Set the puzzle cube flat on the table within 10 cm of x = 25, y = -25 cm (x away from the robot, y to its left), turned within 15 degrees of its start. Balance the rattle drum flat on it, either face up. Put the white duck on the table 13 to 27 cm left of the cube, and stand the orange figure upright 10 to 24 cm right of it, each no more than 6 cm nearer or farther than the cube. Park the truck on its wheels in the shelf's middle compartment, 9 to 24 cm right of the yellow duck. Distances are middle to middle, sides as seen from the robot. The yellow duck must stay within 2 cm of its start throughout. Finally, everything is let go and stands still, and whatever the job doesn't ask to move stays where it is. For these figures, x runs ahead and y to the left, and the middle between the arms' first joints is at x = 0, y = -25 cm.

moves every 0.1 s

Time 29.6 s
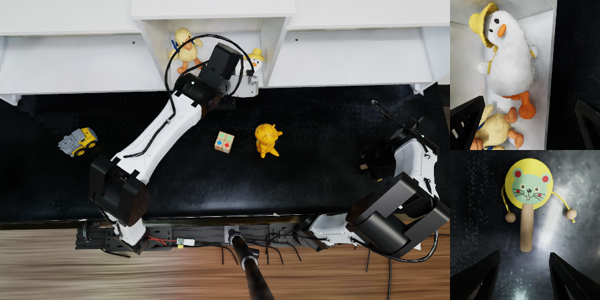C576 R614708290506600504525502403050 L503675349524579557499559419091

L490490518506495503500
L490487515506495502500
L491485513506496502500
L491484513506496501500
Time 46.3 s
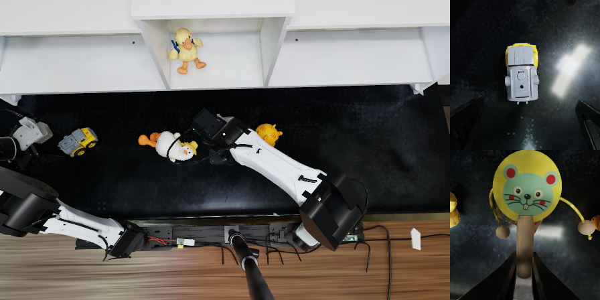C576 R503700300498600507600502508014 L376691305543586527555499416091

L491511508505496495500
L491513507505495495500
L492515506504494494500
L495514504503495493500
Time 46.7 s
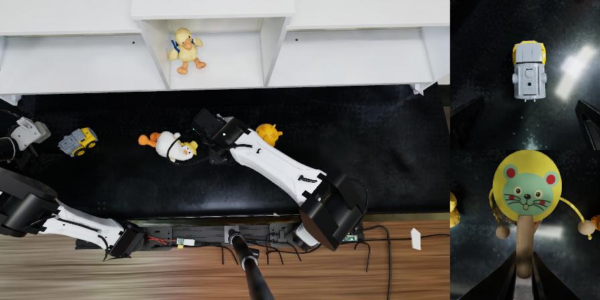C576 R503700300498600507600502508014 L374691306542585531557502418091

L498513503502496493500
L498512503502497493500
L498512503502498494500
L497512503502498494500
L497512503502498494500
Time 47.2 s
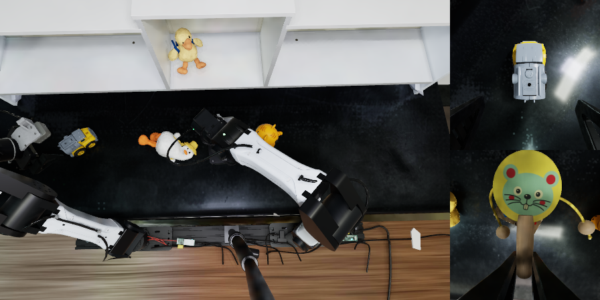C576 R503700300498600507600502508014 L374692306543585532558502418091

L497511503502498494500
L497510503502498494500
L497510503502498495500
L497510503502498495500
L497510503502498495500
L497510503502498495500
L497510503502498495500
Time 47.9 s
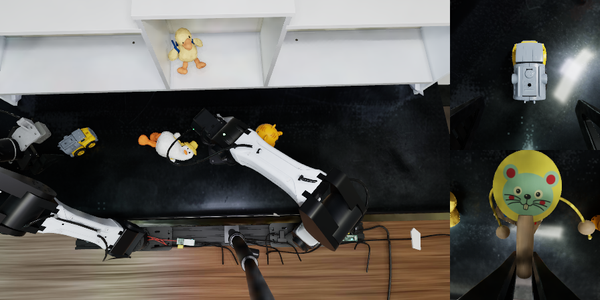C576 R503700300498600507600502508014 L374693306544584532558500419091

L498508503502498496500
L499504502502499497500
hold
hold
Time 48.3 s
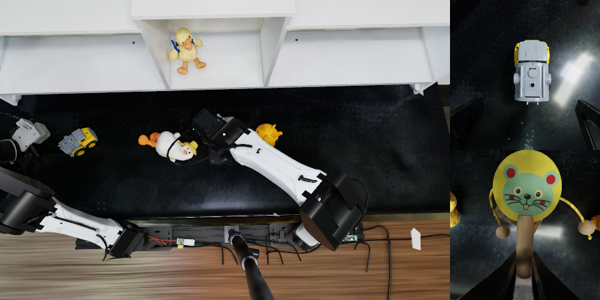C576 R503700300498600507600502508014 L373694307545583534559500420091

hold
hold
hold
hold
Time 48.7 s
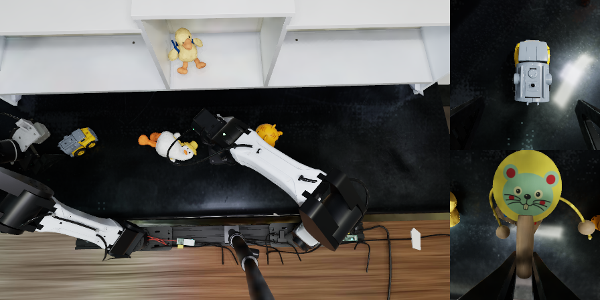C576 R503700300498600507600502508014 L373695307546582534560500420091

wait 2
R501504499 L505506502
R501508499 L510513505500499500500
R501510499 L516522509
R501510499 L521523512
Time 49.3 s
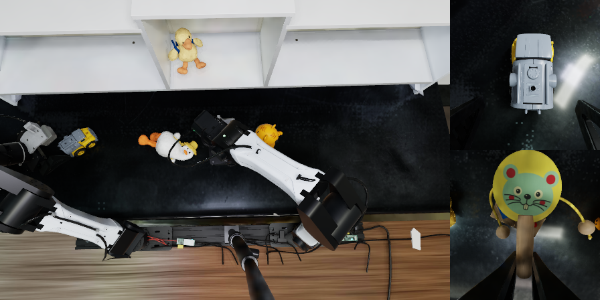C576 R503703300497600507600502508014 L375702308546582535560500420091

R501506499 L523521515
R501503499 L522519516
R500500500501500500533 L518514514500499501500
R500501500501500500533 L516511512
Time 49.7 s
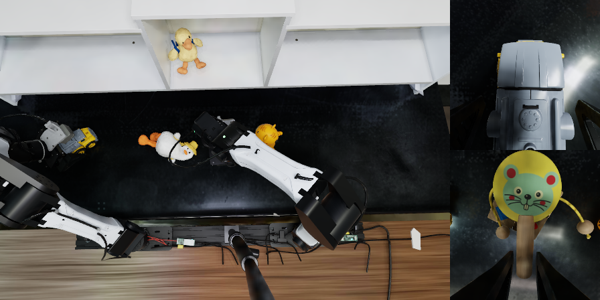C576 R503704300498600507600502508034 L381711311547582534559499420091

R501500500500500500523 L511503508500499501460
L507498506500499501460
R500488500 L503495505501499501460
R500477500 L503494504501500502460
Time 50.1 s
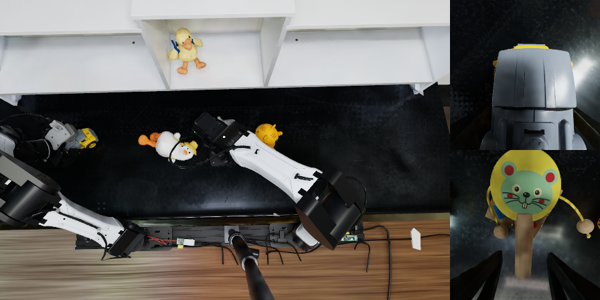C576 R504704298499600505600500508045 L383713312547582534560498420060

R504465496501500501511 L503494504501500502460
R504454495504500504511 L503494504501500502460
R502459497505500505505 L503494504
R504462494506500506514 L503494504
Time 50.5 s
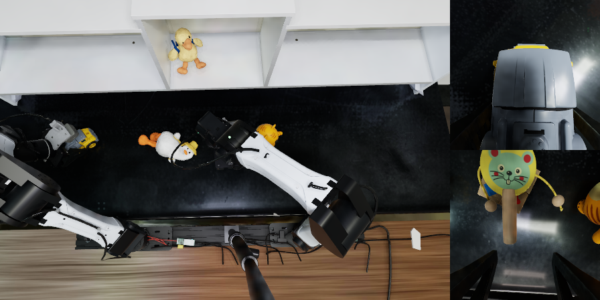C576 R507697295501600504600499508059 L383713312547582534560498420060

R510467488505500505514 L503494504
R515470483504500504521 L502483505
R517475482503500503514 L499475505
R515483484501500501507 L495469505
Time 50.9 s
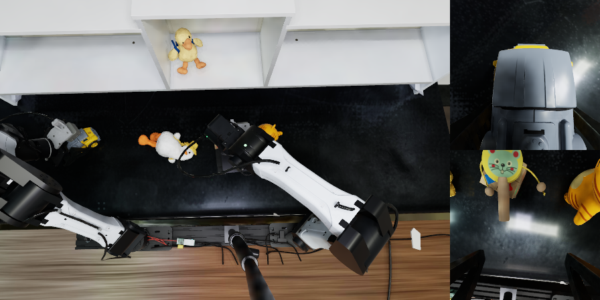C576 R512689291498600506600502508082 L385711312548581532560496420060

R511487487 L489469508503499504490
R509489489501500501510 L489471508503499504490
R508490490502500501510 L490473507503499504490
R507490490501500501505 L491476506503499504490
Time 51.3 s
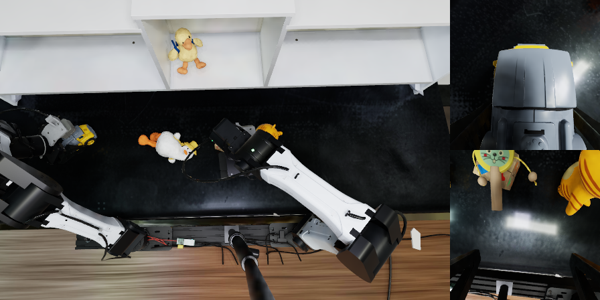C576 R515687288498600506600501508091 L384706313548581532560496420060

R506490491 L491476506503499504490
R505491492 L492476505503499504490
R505491492 L492477505503499504490
R505491491 L492477505503499504490
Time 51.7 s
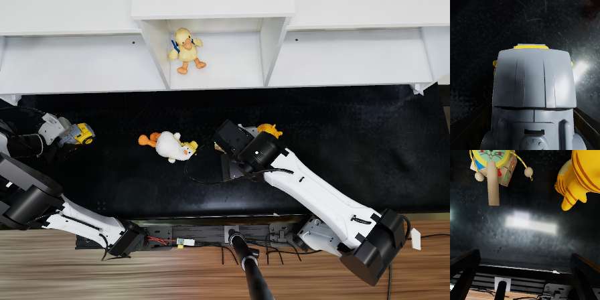C576 R516686287498600506600501508091 L384703313548581532561495421060

R504492492 L492479505503500504490
R503493494 L491482505503500504490
R502495495 L491484505503500504490
R501495495 L492486505503500504490
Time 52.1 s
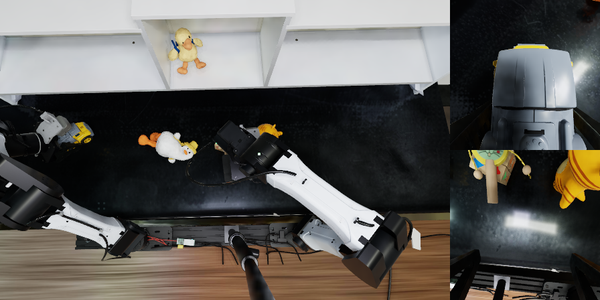C576 R517685286498600506600501508091 L384701313548581532561495421060

R501495495 L492487505503500504490
R501494495 L492487505503500504490
R501494495 L492487504503500504490
R501494495 L492487505503500504490
R501494495 L492487505503500504490
R501494496 L492487505503500504490
R501495497 L492487504503500504490
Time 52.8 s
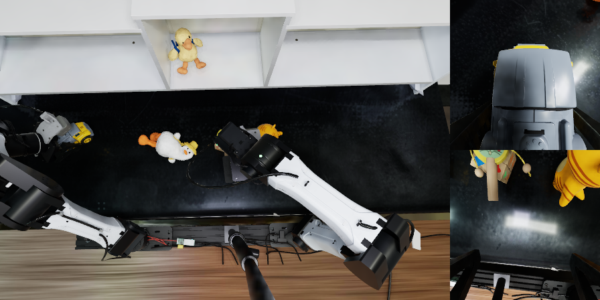C576 R517684286498600507600502508091 L384701313548582532561496421060

R500498498 L492487505503500504490
L494489503503500503490
L495490502502500503490
L496491502502500503490
L496491503502500503490
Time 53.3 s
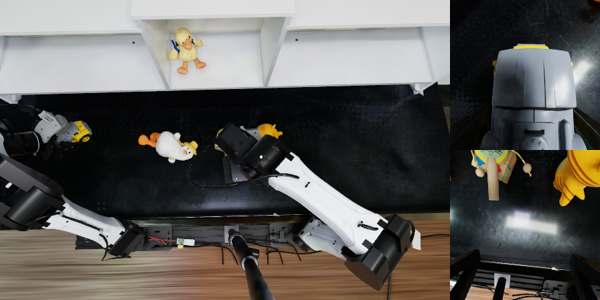C576 R517684285497600507600502508091 L383700314547582533561497421060

L496491502502500503490
L495492502502500502490
L495492502502500502490
L496492502502500502490
L496492502502500502490
L496492502502500502490
L496492502502500502490
L496492502502500502490
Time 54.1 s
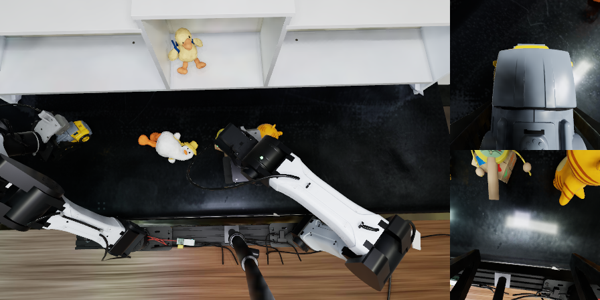C576 R517684285497600507600502508091 L383699314547582533561497421060

L496492502
L497494502
L499497501
hold
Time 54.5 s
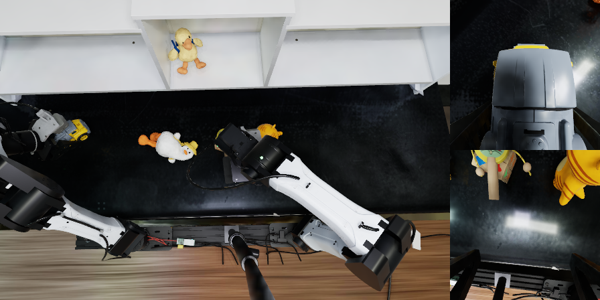C576 R517684285497600507600502508091 L383698314546582534561499421060

hold
L510495501500498501490
L521491502500497501490
L533489501499494499490
L542492501498493497490
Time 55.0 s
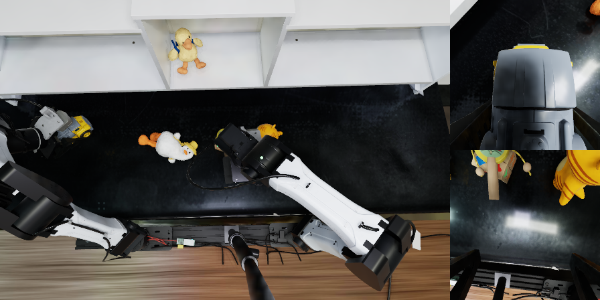C576 R517684285497600507600502508091 L388693315541583538562504422060

L545495500497491495490
L546495500496490494490
L545495501496489494490
L544496501496489494490
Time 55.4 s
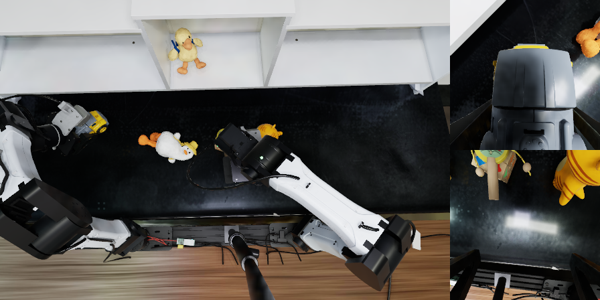C576 R517684285497600507600502508091 L402687317538582542567506426060

L544497500495488494490
L543499500494488494490
L542500501494488495490
L540502500493487495490
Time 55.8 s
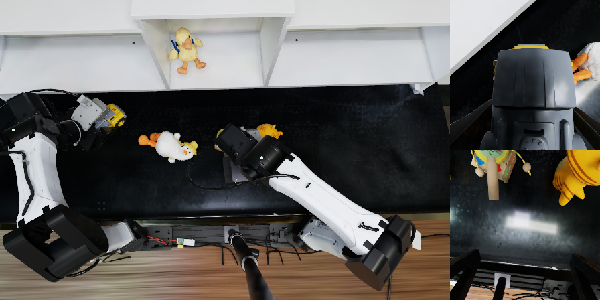C576 R517684285497600507600502508091 L417682319537581546572506431060

L539504500492487496490
L537505501492486496490
L536506503492486497490
L535507503492485497490
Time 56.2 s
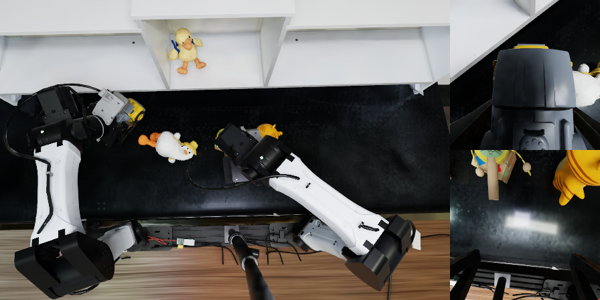C576 R517684285497600507600502508091 L432678321536580548576504436060

L534508504492485498490
L532510505492485499490
L531511507493484500490
L530511508493484500490
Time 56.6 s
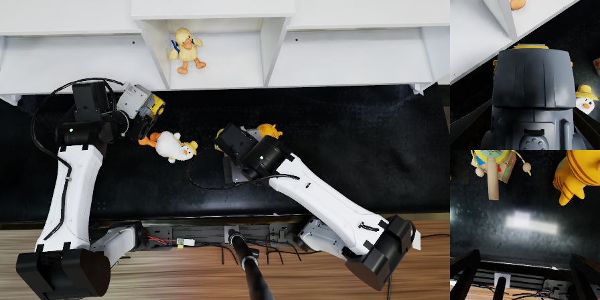C576 R517684285497600507600502508091 L447676323534580549581502441060

L528510510494484501490
L527509513495483501490
L527508518497483502490
L527507523497483502490
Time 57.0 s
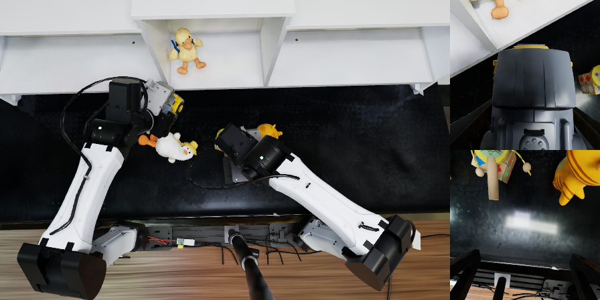C576 R517684285497600507600502508091 L460676325531582549585499448060

L527506527498484502490
L527506529499484503490
L526507531499484503490
L526509532500484503490
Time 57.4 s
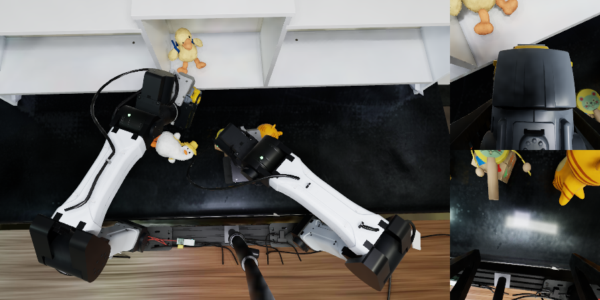C576 R517684285497600507600502508091 L473676331527583549589497455060

L526510533501485503490
L526511533501485503490
L527511533501485503490
L528511533501486503490
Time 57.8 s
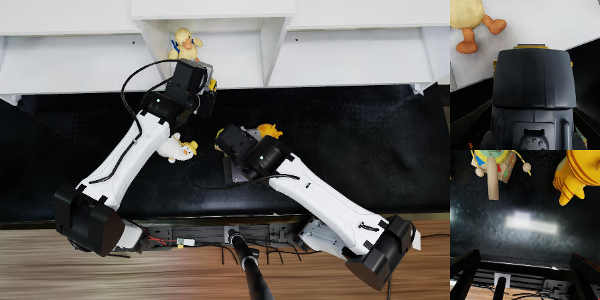C576 R517684285497600507600502508091 L485677338523583551593497463060

L528512532501486503490
L527513531501486504490
L525515533500486504490
L523517535501487504490
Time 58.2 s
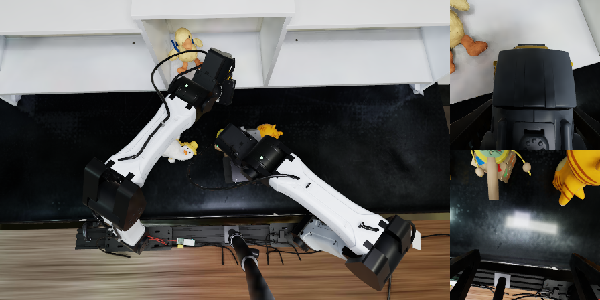C576 R517684285497600507600502508091 L497678347519583553596497471060

L516521540501489504490
L511524543501490505490
L504529544501492506490
L500533545501494506490
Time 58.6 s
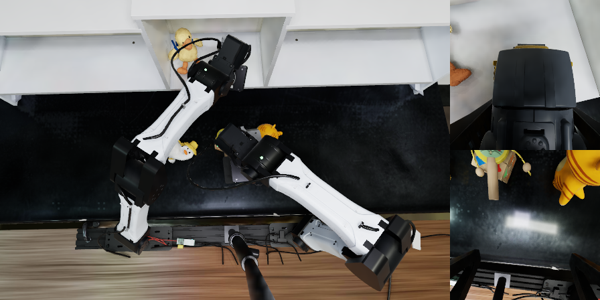C576 R517684285497600507600502508091 L505682358516583554597497476060

L495537538501495506490
L490540534501495506490
L489531524501496506490
L491521517501496506490
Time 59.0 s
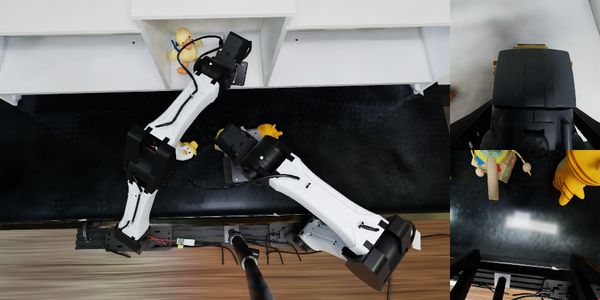C576 R517684285497600507600502508091 L505689365514583554597498478060

L492513513502497505533
L491514511501497505533
L490518509501497506526
L490518509501497506500
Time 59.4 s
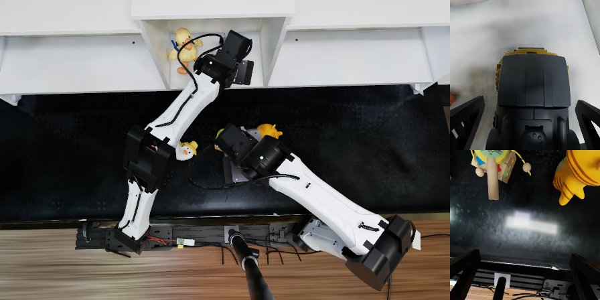C576 R517684285497600507600502508091 L505688366515582555597497477091

L490518509500497506500
L490519508500497506500
L489508501500497506500
L489498494499497505500
L488485483499497505500
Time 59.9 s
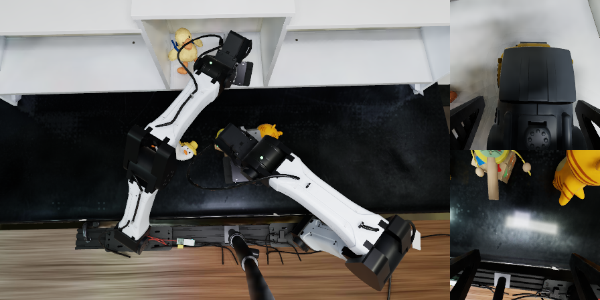C576 R517684285497600507600502508091 L504689364513584552597498477091

L490469476501497503500
L489464471503497502500
L490474467503497502500
L490496476501497504500
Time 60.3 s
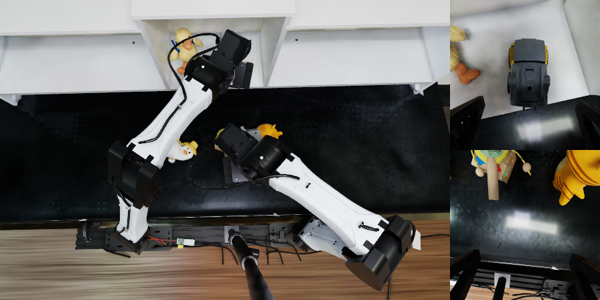C576 R517684285497600507600502508091 L503674355517582555597496476091

L489509479499496505500
L488514481498496506500
L488510481499496505500
L490505486501496504500
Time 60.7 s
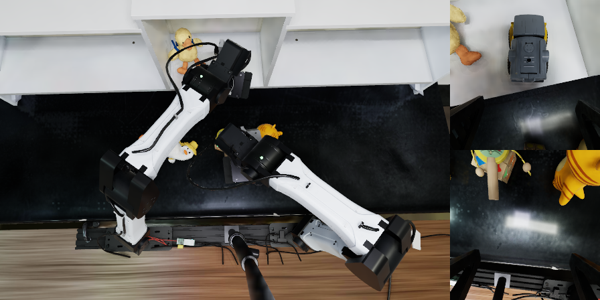C576 R517684285497600507600502508091 L502674348516583553597497476091

L490503489501496504500
L490506491501496505500
L490509491500496505500
L490510491500496505500
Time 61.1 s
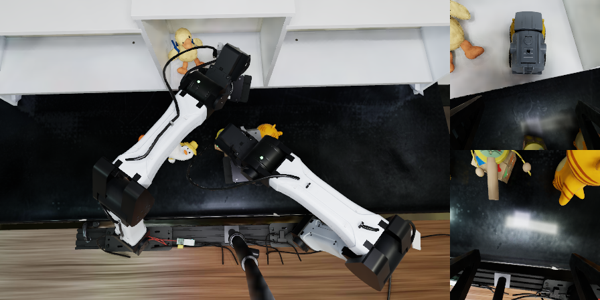C576 R517684285497600507600502508091 L501672345516583554597496477091

L490509492500496505500
L490509492500496505500
L490509492500496505500
L490511494500496505500
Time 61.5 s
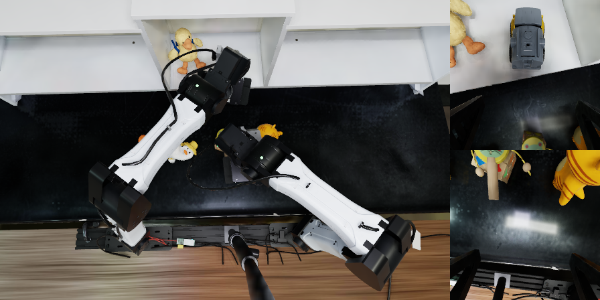C576 R517684285497600507600502508091 L501671342516582554597496477091

L490512497500496506500
L491513499500497506500
L491513499500497506500
L491513499500497505500
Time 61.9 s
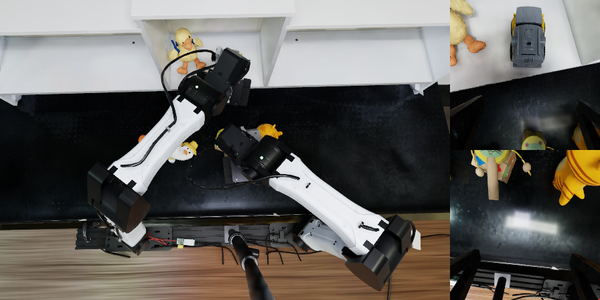C576 R517684285497600507600502508091 L501671342516583554597496477091

L492513499500497505500
L492512500500497505500
L492511500500497505500
L492511500500497505500
L492511500501497505500
L492511500500497505500
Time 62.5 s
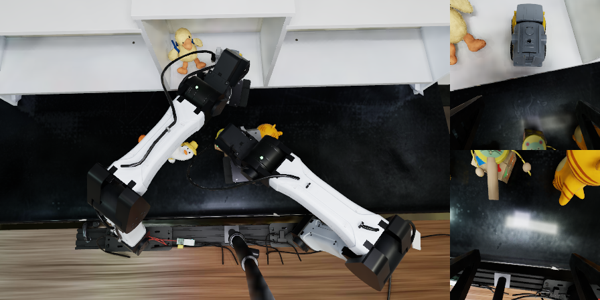C576 R517684285497600507600502508091 L500672341516583554597496477091

L492511500500497505500
L493510501501497505500
L493510501501497505500
L493511501501497505500
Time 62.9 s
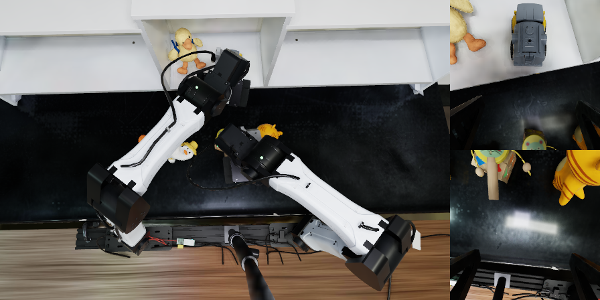C576 R517684285497600507600502508091 L500672341516583554597497477091

L493510501501497505500
L493511501500497505500
L493511501500497505500
L493510501501497505500
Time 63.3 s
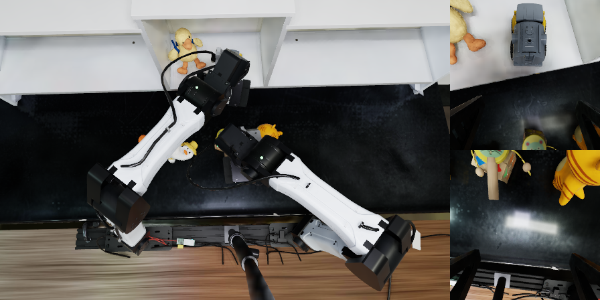C576 R517684285497600507600502508091 L500672341516583554597497477091

L493510501501497505500
L493511501500497505500
L493511501500497505500
L493510501501497505500
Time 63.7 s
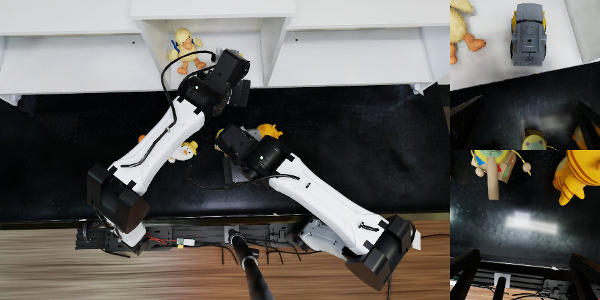C576 R517684285497600507600502508091 L500672341516583554597497477091

L493510501501497505500
L493511501500497505500
L492511501500497505500
L493510501501497505500
done
